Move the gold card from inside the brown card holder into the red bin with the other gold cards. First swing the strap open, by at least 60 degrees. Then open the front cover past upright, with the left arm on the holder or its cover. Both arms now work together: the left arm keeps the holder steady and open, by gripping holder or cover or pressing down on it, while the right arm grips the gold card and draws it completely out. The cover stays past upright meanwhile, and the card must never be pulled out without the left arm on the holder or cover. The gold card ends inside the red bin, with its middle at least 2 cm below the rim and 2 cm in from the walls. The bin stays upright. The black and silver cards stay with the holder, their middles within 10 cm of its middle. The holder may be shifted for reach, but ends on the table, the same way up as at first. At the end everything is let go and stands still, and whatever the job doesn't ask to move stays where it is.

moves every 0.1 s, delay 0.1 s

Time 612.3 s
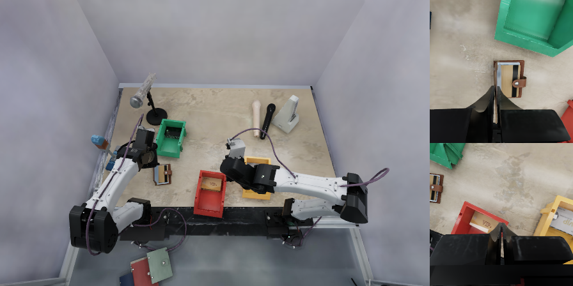C561 R509706335468565568594515530001 L431721346494588547599499516002

R447494504503495504500 L506499500503503484499
R450495504502495504500 L507501500503504484499
R450496503502495504500 L507501501504505484499
R448496502502494504500 L508500502504505483499
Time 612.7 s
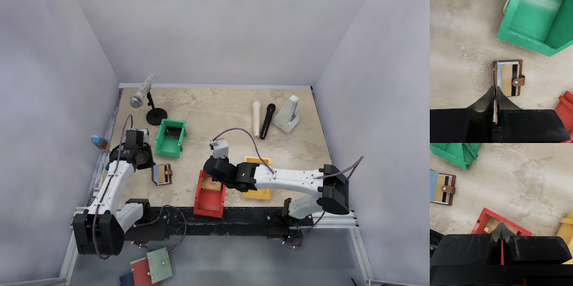C561 R496709336466566567593514534000 L430722345504588547597486518002

R449496501502493504500 L509499504505505484499
R448498500501492504500 L509499504505505483499
R448499500501492503500 L509499504506506483499
R449498500501492503500 L508499504506506483499
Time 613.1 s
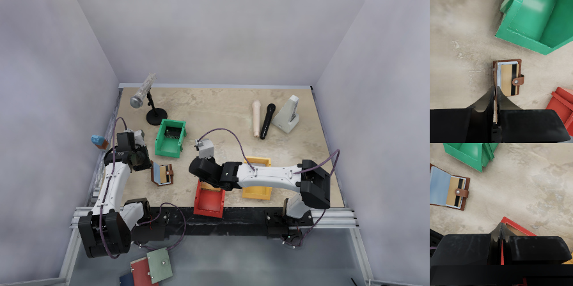C561 R484712337463566565591514538000 L429722344513587548595475519002

R448500497501493503500 L507499504506506482499
R449503494501493503500 L507500505506506480499
R458501495501495504500 L508500505506506482499
R459504492501496504500 L510500505505506487499
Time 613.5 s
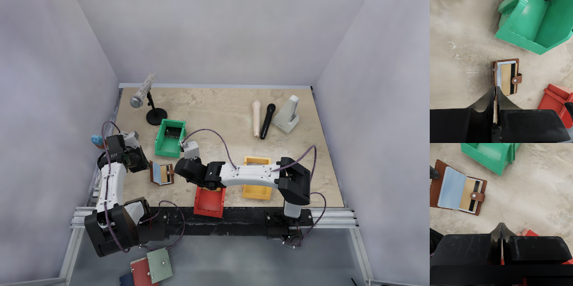C561 R469717336459567562589513544000 L427724344526582551589460520002

R460506491501498504500 L512498505505507491499
R466500493502499504500 L511497505505506494499
R466502493502499504500 L509501504504505495499
R471501495502501504500 L509504503503504495499
